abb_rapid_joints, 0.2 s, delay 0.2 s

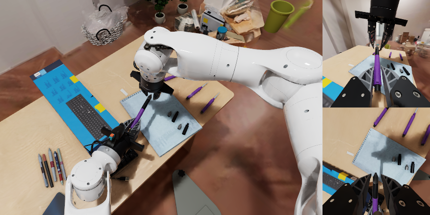R joints -13 -41 8 -83 167 -10 -80, 508 -236 148, 17 -2 -99, -89 -43 -15, 27. L joints 74 -82 -58 -86 -6 19 -36, 467 -146 131, 41 -87 -28, -91 -42 0, 14. Camera 155 2 763, 40 -34 -85, -64 -77 0
T_ROB_R: MoveAbsJ [-13.0,-41.5,7.9,-83.3,166.9,-9.6,-79.7], vmax, fine, tool0;
T_ROB_R: g_MoveTo 27.4;
T_ROB_L: MoveAbsJ [73.6,-82.2,-58.2,-86.3,-5.8,19.1,-35.8], vmax, fine, tool0;
T_ROB_L: g_MoveTo 13.9;

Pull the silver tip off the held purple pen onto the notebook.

T_ROB_R: MoveAbsJ [-13.2,-41.5,8.2,-82.9,167.1,-9.2,-79.7], vmax, fine, tool0;
T_ROB_R: g_MoveTo 24.3;
T_ROB_L: g_MoveTo 0.0;
